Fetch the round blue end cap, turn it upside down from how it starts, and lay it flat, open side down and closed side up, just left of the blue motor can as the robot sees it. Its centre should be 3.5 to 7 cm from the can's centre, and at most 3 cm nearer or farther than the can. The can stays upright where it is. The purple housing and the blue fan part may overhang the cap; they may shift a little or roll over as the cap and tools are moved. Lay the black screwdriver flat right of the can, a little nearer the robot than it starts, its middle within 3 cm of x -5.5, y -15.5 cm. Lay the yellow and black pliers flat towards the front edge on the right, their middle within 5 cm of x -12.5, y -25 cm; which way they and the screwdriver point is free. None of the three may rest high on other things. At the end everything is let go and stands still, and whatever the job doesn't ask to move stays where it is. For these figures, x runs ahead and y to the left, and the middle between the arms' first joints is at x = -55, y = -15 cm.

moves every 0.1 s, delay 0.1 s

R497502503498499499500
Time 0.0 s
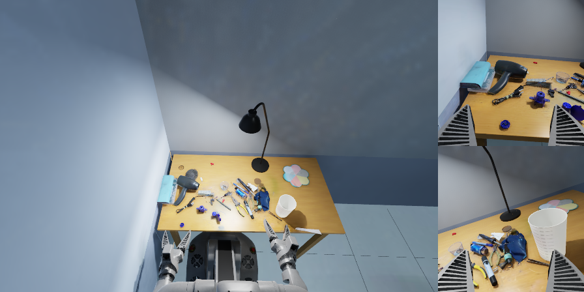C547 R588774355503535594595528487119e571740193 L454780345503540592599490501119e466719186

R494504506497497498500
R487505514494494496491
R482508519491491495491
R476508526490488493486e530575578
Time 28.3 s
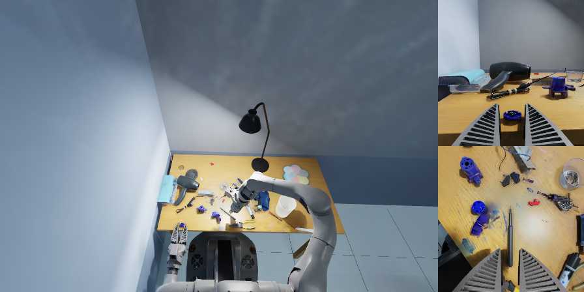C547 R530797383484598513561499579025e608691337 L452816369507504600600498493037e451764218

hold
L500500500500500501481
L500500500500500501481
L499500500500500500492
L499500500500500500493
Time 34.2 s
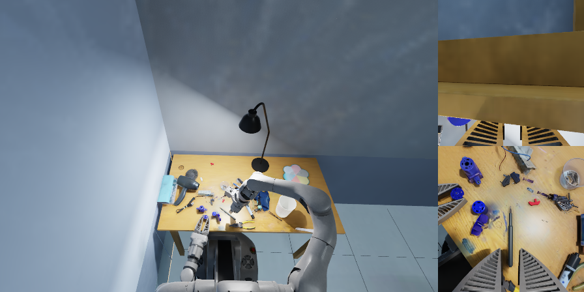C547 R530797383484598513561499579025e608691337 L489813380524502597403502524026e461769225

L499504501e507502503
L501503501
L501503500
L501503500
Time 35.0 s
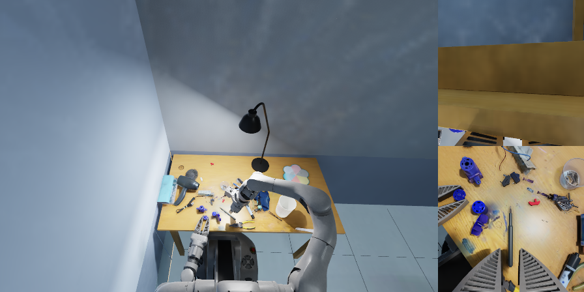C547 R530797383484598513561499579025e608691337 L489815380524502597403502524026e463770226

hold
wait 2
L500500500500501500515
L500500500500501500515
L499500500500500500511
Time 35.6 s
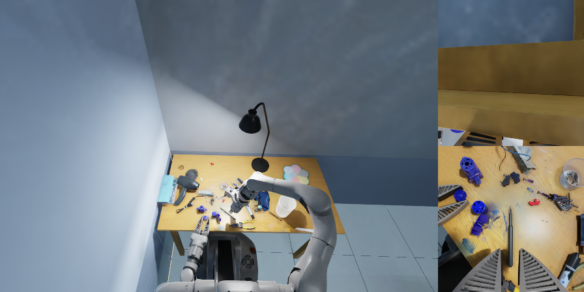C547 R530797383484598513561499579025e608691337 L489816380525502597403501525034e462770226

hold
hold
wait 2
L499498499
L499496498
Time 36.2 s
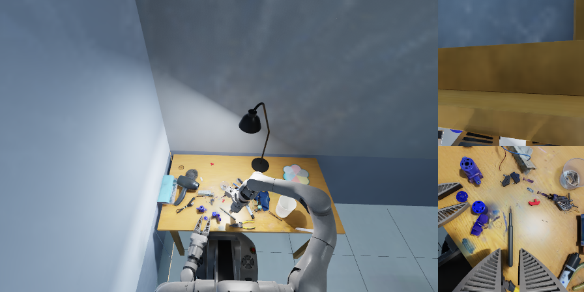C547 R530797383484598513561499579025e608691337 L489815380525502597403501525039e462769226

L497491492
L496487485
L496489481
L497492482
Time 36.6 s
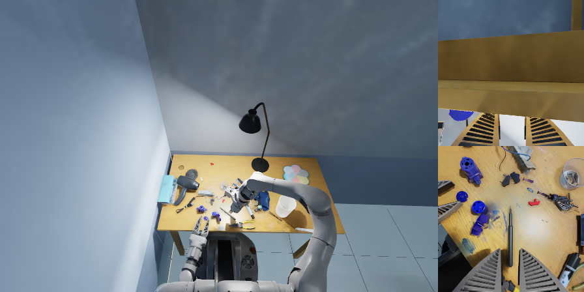C547 R530797383484598513561499579025e608691337 L487812377524502597403501524039e462767222

L497494485
L497494488
L497495490
L499496493
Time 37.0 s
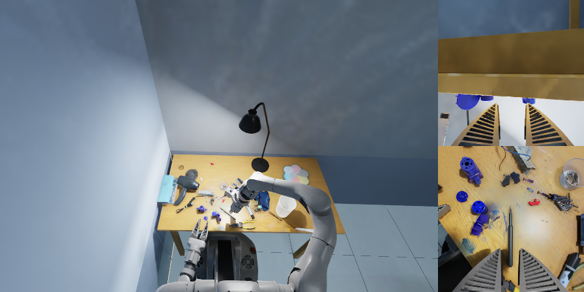C547 R530797383484598513561499579025e608691337 L486810372524503597403502524039e462764217

L499496495
L499496495
L499496495
L499496495
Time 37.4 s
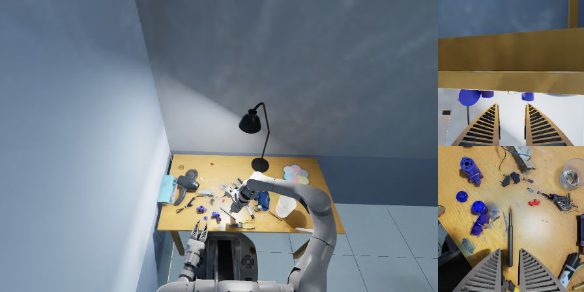C547 R530797383484598513561499579025e608691337 L485809370524503597403502524039e462763215

L499496495
L499496496
L500497498
L500498499
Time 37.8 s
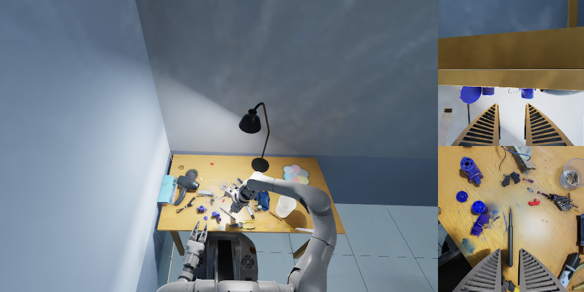C547 R530797383484598513561499579025e608691337 L485808368525503597403502525039e462762214

L500498499
hold
hold
hold
hold
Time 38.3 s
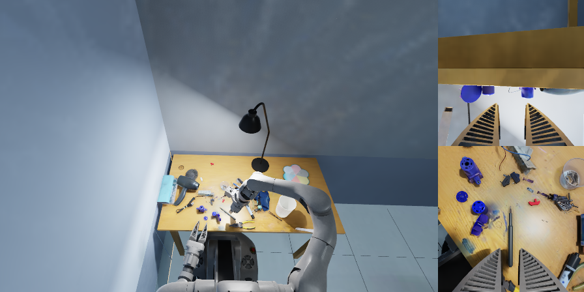C547 R530797383484598513561499579025e608691337 L485808368525503597403502525039e462761214

hold
hold
hold
hold
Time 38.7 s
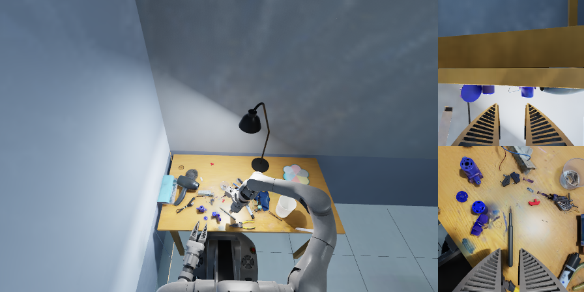C547 R530797383484598513561499579025e608691337 L485808368525502597403501525039e462761214

hold
hold
hold
hold
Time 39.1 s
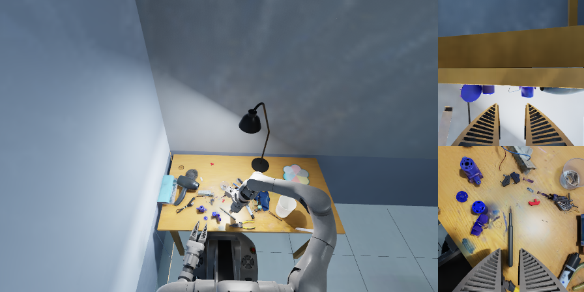C547 R530797383484598513561499579025e608691337 L485807368525502597403501525039e462761214

hold
hold
hold
hold
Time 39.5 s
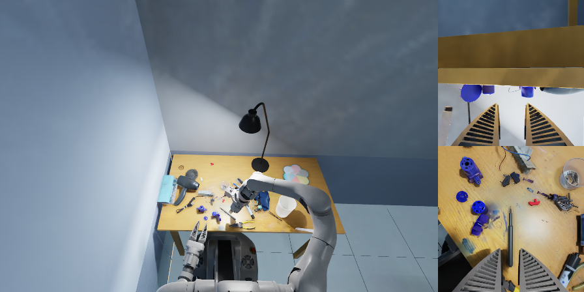C547 R530797383484598513561499579025e608691337 L485807368525502597403501525039e462761214

done
